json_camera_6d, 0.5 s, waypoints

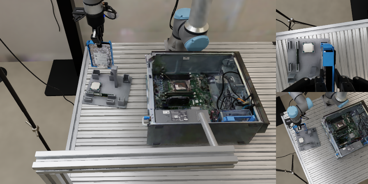R -175 -226 1114, 2 63 77, 13 -77 62, 26. Camera 954, 0 -64 -77
{"arm": {"position": [-0.175, -0.226, 1.114], "rotation": [-0.991, -0.090, 0.102, 0.134, -0.770, 0.624], "gripper": 0.026}}

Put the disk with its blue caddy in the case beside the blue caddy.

{"arm": {"position": [-0.174, -0.278, 1.042], "rotation": [-0.991, -0.094, 0.100, 0.136, -0.768, 0.626], "gripper": 0.000}}
